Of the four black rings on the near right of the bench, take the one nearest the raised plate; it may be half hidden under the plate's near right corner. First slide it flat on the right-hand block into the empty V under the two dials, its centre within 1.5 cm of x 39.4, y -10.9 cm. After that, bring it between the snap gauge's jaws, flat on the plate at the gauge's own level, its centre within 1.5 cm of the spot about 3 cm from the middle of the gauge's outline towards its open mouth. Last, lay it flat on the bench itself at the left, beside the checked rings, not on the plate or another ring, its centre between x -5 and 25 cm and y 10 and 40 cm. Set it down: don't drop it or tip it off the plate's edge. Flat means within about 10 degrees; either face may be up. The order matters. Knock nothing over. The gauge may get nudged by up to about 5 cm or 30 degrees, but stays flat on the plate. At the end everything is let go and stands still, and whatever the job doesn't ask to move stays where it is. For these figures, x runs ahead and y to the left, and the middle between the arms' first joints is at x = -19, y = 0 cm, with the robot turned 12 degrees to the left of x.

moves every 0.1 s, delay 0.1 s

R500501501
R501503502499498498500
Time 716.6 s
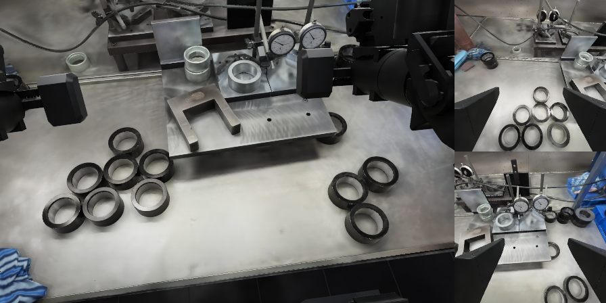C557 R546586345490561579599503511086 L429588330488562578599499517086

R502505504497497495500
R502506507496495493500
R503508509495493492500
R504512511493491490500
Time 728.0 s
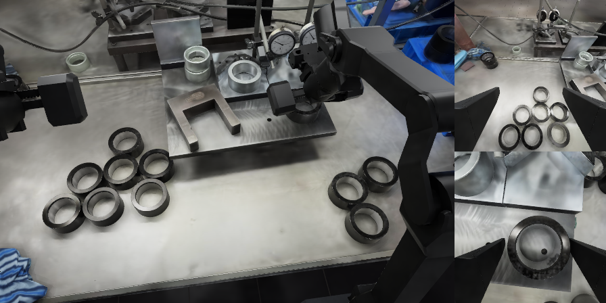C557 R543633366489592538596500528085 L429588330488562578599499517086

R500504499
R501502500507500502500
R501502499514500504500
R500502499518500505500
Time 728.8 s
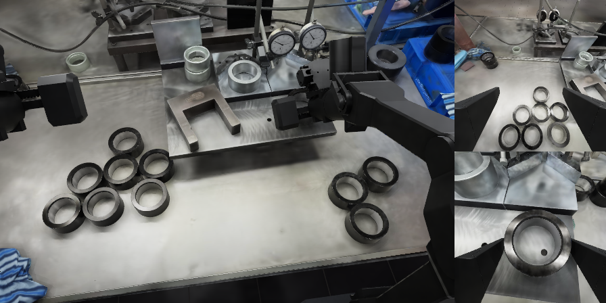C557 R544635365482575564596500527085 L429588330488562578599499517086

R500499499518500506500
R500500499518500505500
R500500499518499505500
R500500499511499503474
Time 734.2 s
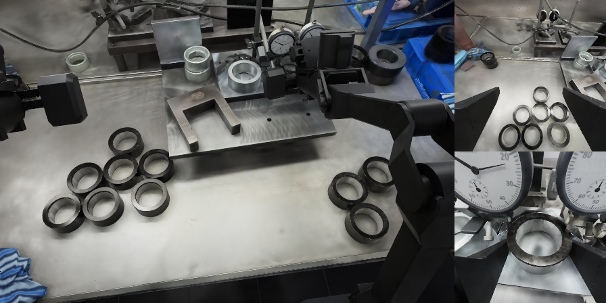C557 R539630390476549584596500528071 L429588330488562578599499517086

R502499489
R502499487
R503499485
R503498487
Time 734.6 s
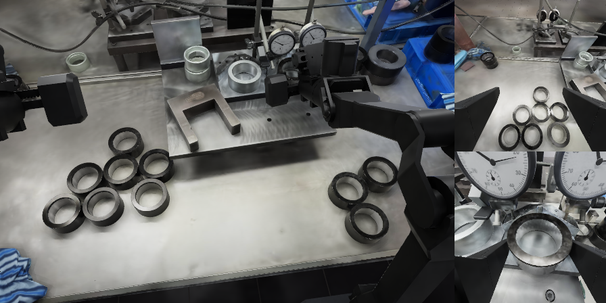C557 R540630385476550583596500527071 L429588330488562578599499517086

R502496488
R502494487
R502494488
R502496487
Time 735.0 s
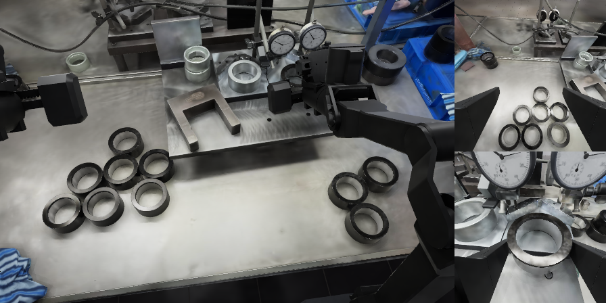C557 R541630380477551583596500527071 L429588330488562578599499517086

R502495487
R501496486
R502495486
R503496486
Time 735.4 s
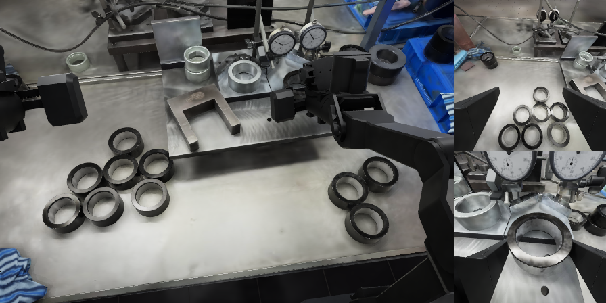C557 R542630374477552583596501527070 L429588330488562578599499517086

R502496486
R502496486
R502498487
R501500489
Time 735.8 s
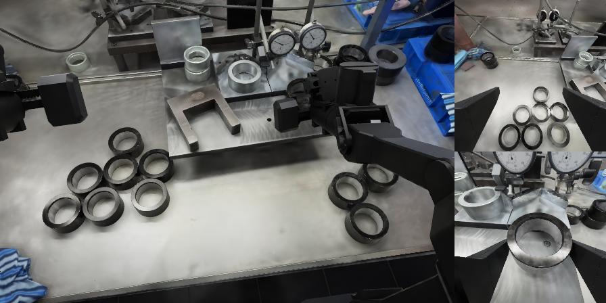C557 R543630368477552582596501527070 L429588330488562578599499517086

R501503494
R500507496
R500505499
R499502500
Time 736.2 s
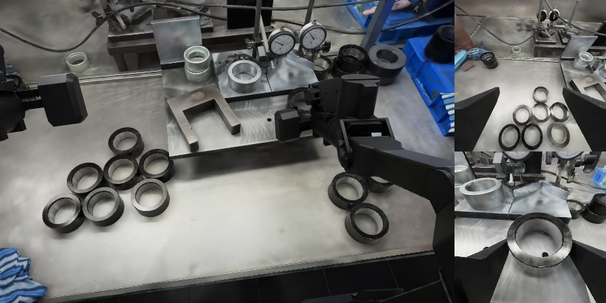C557 R543634365477552582596501527070 L429588330488562578599499517086

R499501500
R500500500501500500517
R500499500500500500517
R500499501500499500512
